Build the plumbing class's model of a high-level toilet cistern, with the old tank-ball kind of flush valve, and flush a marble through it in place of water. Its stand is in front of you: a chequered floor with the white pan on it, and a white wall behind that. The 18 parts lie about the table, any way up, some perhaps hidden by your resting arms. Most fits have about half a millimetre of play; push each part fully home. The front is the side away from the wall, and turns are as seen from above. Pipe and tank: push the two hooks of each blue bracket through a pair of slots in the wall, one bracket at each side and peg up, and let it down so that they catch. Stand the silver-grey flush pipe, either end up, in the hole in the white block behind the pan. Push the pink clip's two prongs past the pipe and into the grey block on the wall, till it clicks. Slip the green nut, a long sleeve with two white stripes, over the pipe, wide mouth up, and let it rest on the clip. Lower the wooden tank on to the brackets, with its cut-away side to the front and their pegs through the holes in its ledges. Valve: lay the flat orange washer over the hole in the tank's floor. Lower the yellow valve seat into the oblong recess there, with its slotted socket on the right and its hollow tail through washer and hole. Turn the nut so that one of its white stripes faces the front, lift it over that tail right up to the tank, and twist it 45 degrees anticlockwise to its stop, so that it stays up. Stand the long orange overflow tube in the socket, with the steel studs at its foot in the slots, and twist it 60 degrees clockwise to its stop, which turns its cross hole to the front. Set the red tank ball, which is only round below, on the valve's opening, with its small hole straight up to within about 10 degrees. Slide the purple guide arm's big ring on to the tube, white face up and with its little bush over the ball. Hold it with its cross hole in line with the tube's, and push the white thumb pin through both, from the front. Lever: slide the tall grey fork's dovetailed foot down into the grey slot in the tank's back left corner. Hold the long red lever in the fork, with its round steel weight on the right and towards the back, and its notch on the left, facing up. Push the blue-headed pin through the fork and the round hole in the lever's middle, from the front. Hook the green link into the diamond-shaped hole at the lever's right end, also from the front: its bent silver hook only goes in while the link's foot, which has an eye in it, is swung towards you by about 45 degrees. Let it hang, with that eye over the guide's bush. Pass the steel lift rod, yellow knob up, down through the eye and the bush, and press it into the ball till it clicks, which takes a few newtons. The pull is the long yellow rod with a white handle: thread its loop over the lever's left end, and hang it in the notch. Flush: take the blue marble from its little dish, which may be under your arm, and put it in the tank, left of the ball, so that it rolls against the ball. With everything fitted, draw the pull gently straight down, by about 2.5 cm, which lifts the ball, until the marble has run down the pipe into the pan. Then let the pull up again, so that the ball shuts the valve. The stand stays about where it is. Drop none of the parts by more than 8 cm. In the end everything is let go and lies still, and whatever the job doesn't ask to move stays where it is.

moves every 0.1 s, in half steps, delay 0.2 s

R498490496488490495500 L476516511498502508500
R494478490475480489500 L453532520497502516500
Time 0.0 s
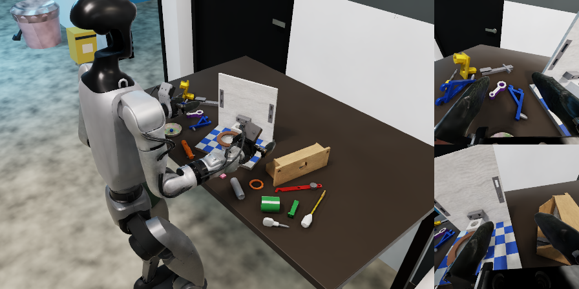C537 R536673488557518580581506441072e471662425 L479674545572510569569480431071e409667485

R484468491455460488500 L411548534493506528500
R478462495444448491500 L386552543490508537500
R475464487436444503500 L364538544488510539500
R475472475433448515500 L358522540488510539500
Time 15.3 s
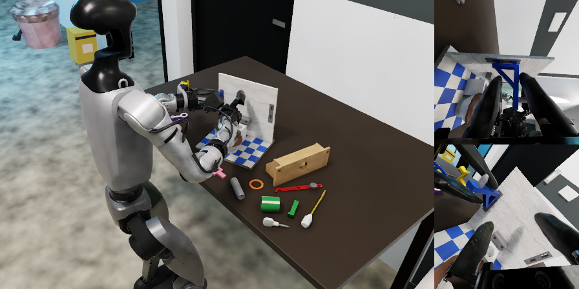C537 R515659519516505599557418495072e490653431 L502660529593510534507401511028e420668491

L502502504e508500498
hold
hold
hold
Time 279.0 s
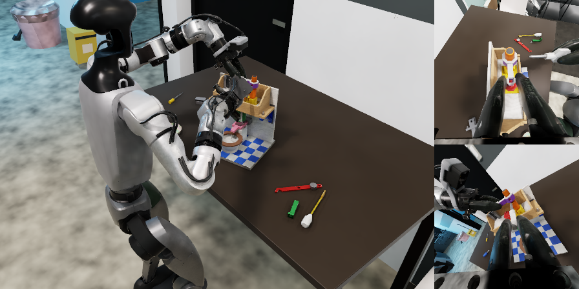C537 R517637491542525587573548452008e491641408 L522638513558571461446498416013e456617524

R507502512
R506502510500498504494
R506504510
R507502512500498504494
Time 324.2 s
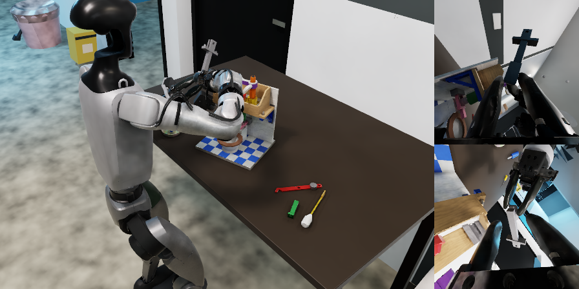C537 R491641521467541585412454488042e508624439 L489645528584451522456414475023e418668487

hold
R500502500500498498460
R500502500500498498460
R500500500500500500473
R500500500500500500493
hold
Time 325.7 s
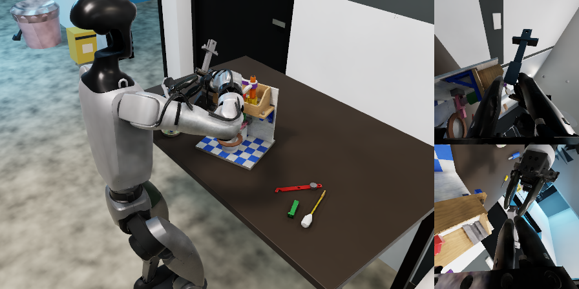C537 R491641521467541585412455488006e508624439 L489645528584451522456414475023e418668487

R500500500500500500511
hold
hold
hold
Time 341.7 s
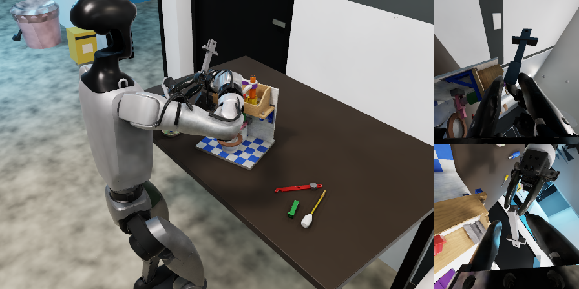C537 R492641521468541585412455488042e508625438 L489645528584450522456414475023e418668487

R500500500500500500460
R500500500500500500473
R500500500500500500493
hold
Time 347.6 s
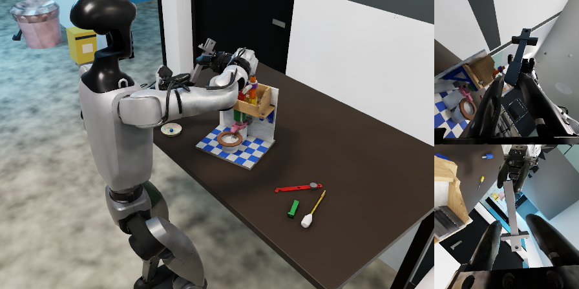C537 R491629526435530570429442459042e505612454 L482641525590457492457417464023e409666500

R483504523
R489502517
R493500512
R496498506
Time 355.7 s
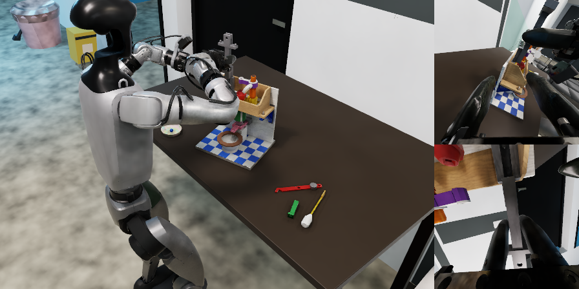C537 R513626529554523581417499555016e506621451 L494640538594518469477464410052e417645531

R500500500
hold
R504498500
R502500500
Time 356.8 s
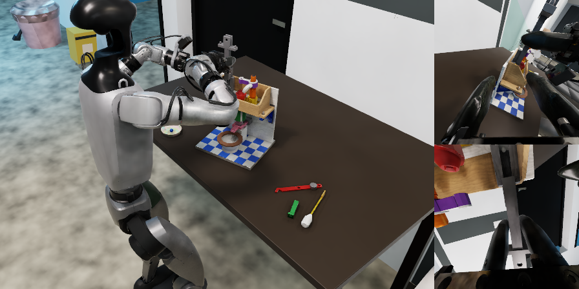C537 R512627529554523581417498556016e506623451 L494640538594518469477464410052e417645531

R498522500
R498522500
R498522500
R498520500
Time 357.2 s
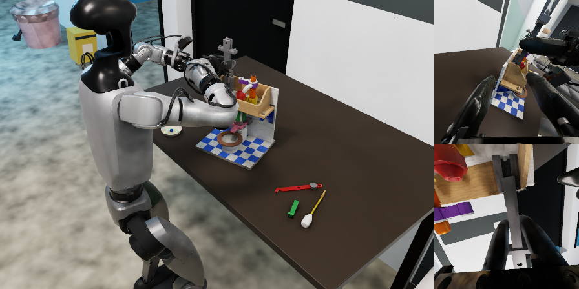C537 R512630529554523581417498556016e505624450 L494640538594518469477464410052e417645531

R498520502
R498522500
R498526500
R500500500500500500490
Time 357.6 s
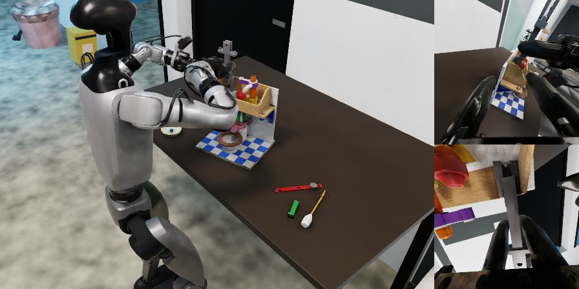C537 R512631529554522581417498556016e505625450 L494640538594518469477464410052e417645531

hold
hold
hold
hold
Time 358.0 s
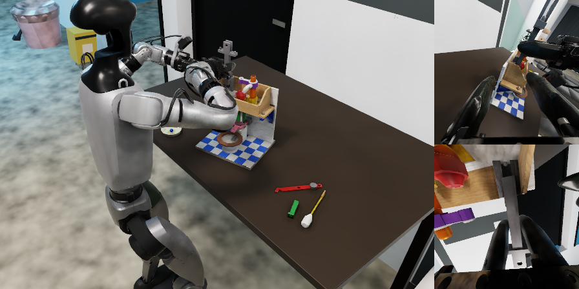C537 R512631529554521581417498556016e505626450 L494640538594518469477464410052e417645531

R498502500
R496500500
R496504500
R496508500
R496510500
R496514500
R496516500
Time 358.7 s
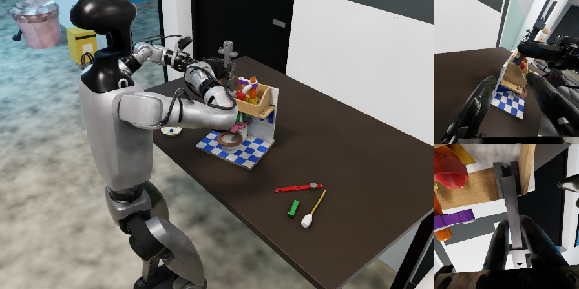C537 R512632529554522581417498556016e505626450 L494640538594518469477464410052e417645531

R496520500
R496524500
R496528500
R494526500
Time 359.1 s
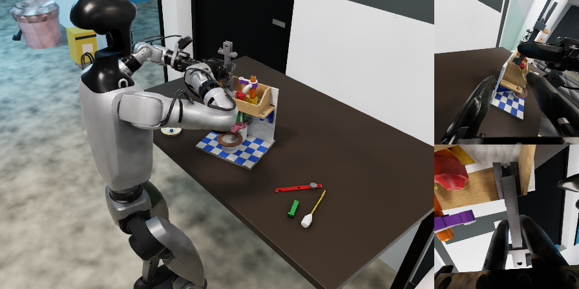C537 R512632529555519581417498556016e505627450 L494640538594518469477464410052e417645531

R500500500500500500490
hold
hold
hold
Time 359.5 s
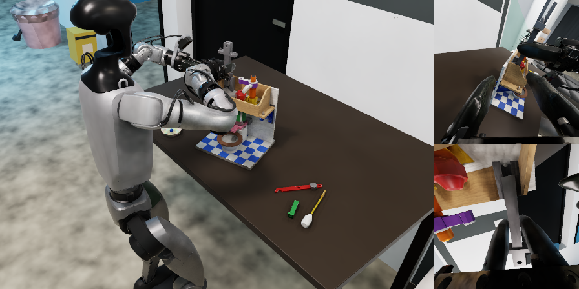C537 R512632529555518581417497556016e505627450 L494640538594518469477464410052e417645531

hold
R498500500
R496500498
R496504498
R496508500
R496510500
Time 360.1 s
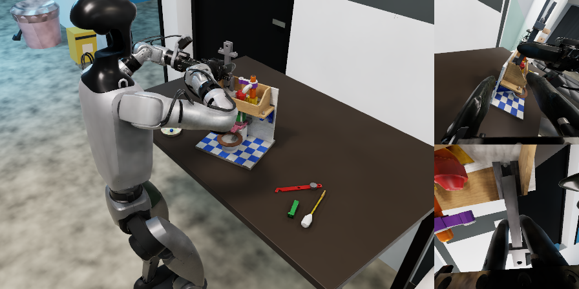C537 R513632529555519581417497556016e505627450 L494640538594518469477464410052e417645531

R498514500
R498518500
R496522500e502496498
R496524500e502494498
R496528500
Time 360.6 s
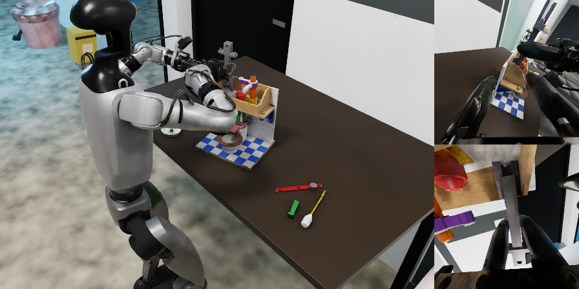C537 R513632529555517582418497556016e505628450 L494640538594518469477464410052e417645531

R496526500
R500500500500500500490
hold
hold
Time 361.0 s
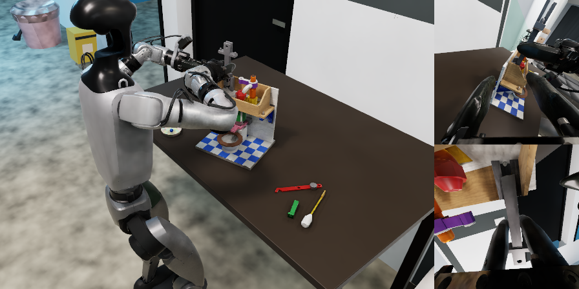C537 R513632529556515582418497557016e505626450 L494640538594518469477464410052e417645531

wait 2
R498500498
R496498498
R496502498
R496506500
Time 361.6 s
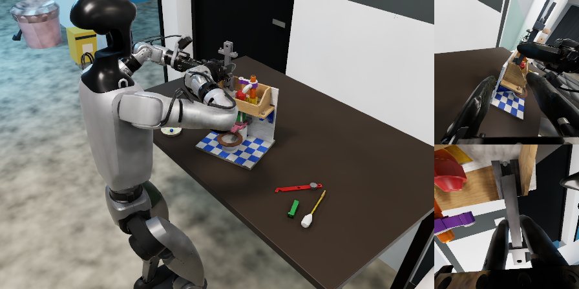C537 R513632529556515582418497557016e505626450 L494640538594518469477464410052e417645531

R496508500
R496512500
R496516500
R496518500e502496500
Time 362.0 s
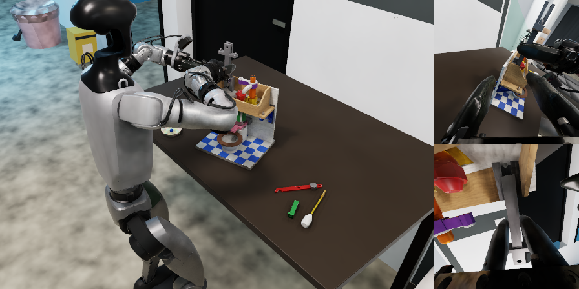C537 R513632529556516581418496557016e505626450 L494640538594518469477464410052e417645531

R496522500e502494500
R496526500
R496524500
R496524500
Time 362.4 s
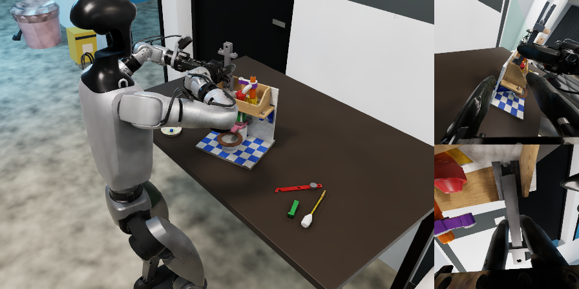C537 R513632529556513582418497557016e505626450 L494640538594518469477464410052e417645531

R496524500494498502490
R494524500494498502490
R494524500494498502490
R494524500494498502490
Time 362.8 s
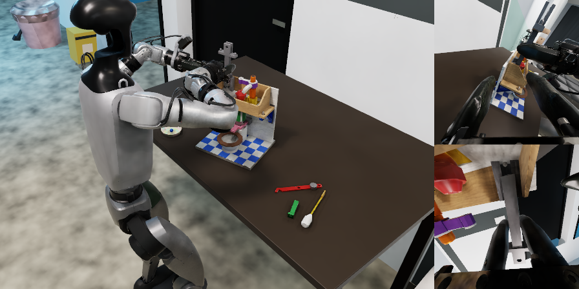C537 R513632529556512582418496557016e505626450 L494640538594518469477464410052e417645531

R494524498494498502490
R494524498494498502490
R494522500490496502490
R494520502486494501490
R494520502486494501490
R498512500492496500490
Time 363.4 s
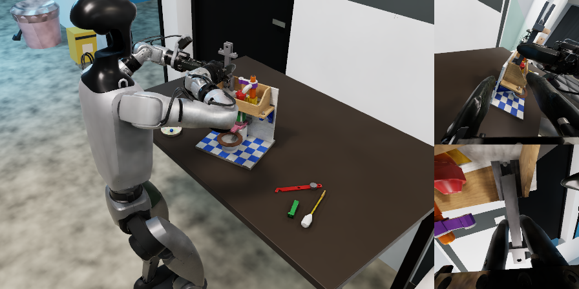C537 R513633529556513582418497557016e505625450 L494640538594518469477464409052e417645531

R498510500
R498510500
R498510498
R498510498
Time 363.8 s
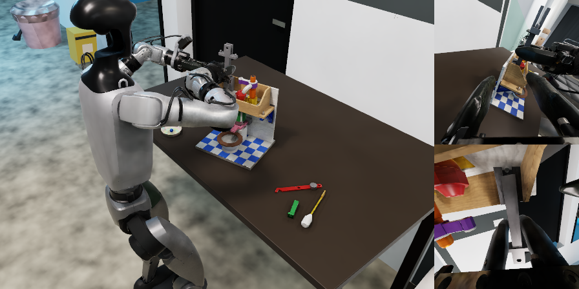C537 R513634530555516582417499555016e506625450 L494640538594518469477464409052e417645531

R498508500
R498508500
R500508498
R500506498
R500506500
R500506500
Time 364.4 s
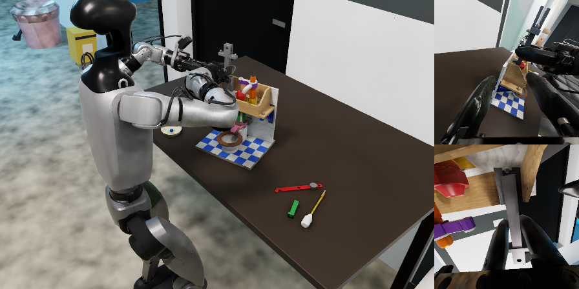C537 R513634530554516582417499555016e506625450 L494640538594518469477464409052e417645531

R500512498
R496516498500500498490
R496516498
R498512498
R498510500
R498510500
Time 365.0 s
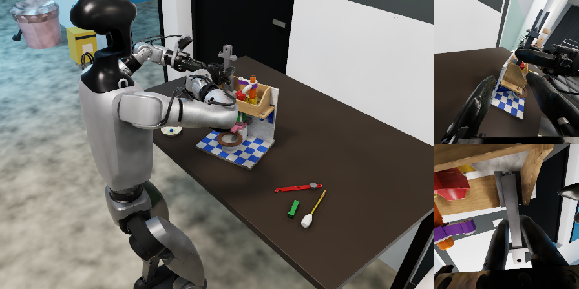C537 R512635530554515583416500555016e505625449 L494640538594518469477464409052e417645531

R498510498
R498510498
R498510498
R498510498
R498504500498500500530
R496498502498498500530
R496490502502498502523
R498482504506500500505
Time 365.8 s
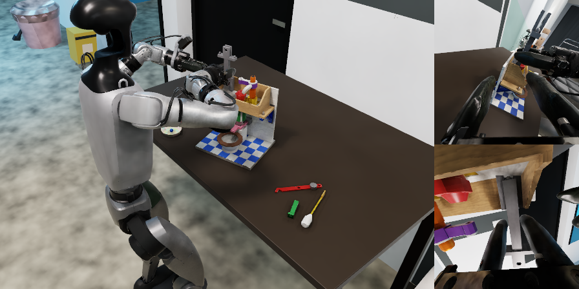C537 R512637529554518582416501555031e505625449 L494640538594518469477464409052e417645531

R494476494508500500500
R487474485508500500500
R479474475508498500500
R477476471508500500500
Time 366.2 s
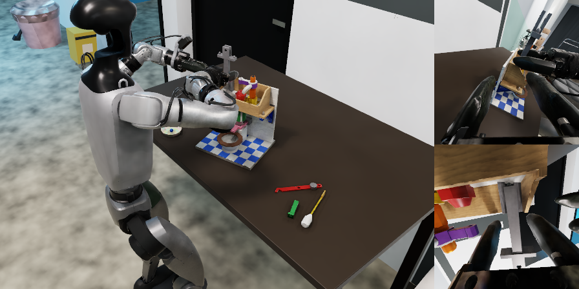C537 R512638529553520582416501554045e506625449 L494640538594518469477464409052e417645531

R477476471508500500500
R475476471508500500500e505486486
R486482463498508504500e506480490
R494490456488516507500
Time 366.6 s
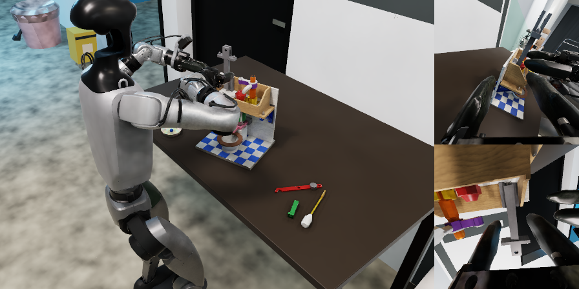C537 R508636523553519583416501554045e507625446 L494640538594518469477464409052e417645531

R497506426468524509500
R499514398454530510500
R483534385445512518500
R465550387441492527500
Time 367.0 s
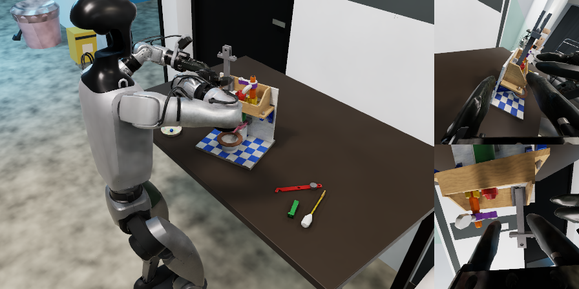C537 R507636513561532572422507563045e508620443 L494640538594518469477464409052e417645531

R497558398453496532500
R532560412466506536500e488460404
R573566437486524543500e482478413
R594572454498534548500
